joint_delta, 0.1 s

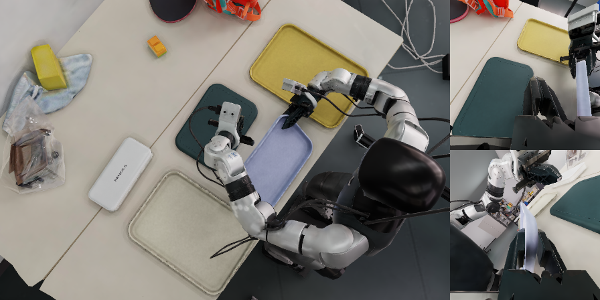R joints -29 -48 21 16 68 33 68, 260 -79 100, 16 99 1, 67 -10 -73, 15. L joints -75 26 -35 32 -25 46 -58, 360 -25 120, 8 -79 -60, -94 -26 21, 0. Camera 193 290 1217, 14 -19 -97, -82 -57 0

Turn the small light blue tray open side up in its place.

R456510523563527593478485 L498504507496496496498500
